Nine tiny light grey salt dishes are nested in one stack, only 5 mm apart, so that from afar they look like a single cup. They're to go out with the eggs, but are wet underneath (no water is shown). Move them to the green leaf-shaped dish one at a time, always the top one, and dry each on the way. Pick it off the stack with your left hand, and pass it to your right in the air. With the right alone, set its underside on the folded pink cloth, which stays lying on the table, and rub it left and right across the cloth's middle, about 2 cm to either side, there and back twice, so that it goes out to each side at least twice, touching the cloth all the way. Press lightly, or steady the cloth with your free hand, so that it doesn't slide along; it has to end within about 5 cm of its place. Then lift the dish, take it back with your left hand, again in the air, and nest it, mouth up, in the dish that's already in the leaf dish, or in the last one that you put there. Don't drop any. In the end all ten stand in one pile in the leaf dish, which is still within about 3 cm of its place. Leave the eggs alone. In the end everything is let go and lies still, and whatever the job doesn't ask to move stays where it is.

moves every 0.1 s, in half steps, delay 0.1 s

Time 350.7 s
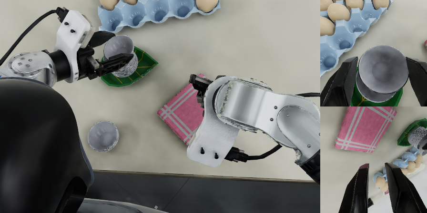C563 R477655321464581546417449525019e525628269 L441661353569550552561498421056e386638292

L495496505
L497496505
L497496505
L497498505
L497498505
L498498502
hold
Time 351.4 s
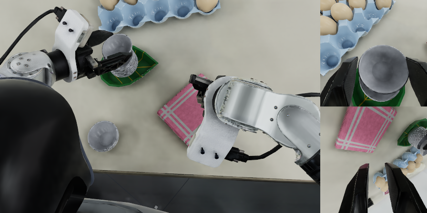C563 R477655321464581546417449525019e525628269 L440661354568550553562499422056e386638292

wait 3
L497504496
L495510495
L495522493
L495532493498500502490
L497530494
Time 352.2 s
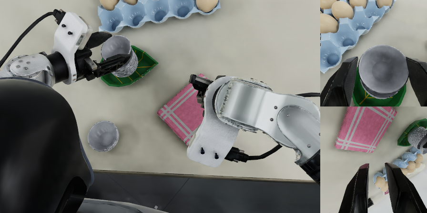C563 R477655321464581546417449525019e525628269 L439662354568550554562500422056e386639291

L499526494
L501518496
L501512496
L501508496498500498514
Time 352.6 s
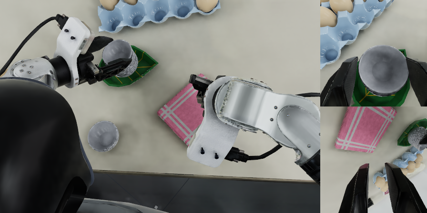C563 R477655321464581546417449525019e525628269 L439665353567551554562500422056e386640290

L501508496498500500513
L501508496498500500509
L499510494
L499508494
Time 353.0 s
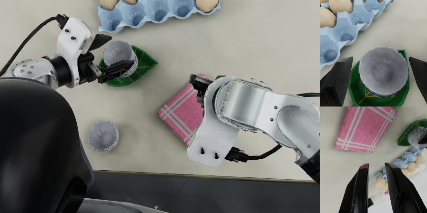C563 R477655321464581546417449525019e525628269 L439665353568551554562500422067e386640290

L501504496
L502488500
L502474500
L495462480500502498500
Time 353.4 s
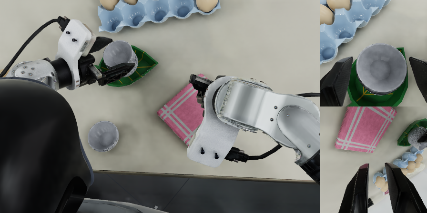C563 R477655321464581546417449525019e525628269 L439665353567552553562499422068e386640289

L489454463500504498500
L481472424500508498500
L478490398502510498500
L476504386504512497500
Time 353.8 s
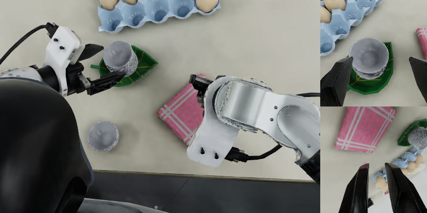C563 R477655321464581546417449525019e525628269 L437661346568552551560499420068e382638286

L479504392507512495500
L483516405509512495500
L485524421510510497500
L491522451510508499500
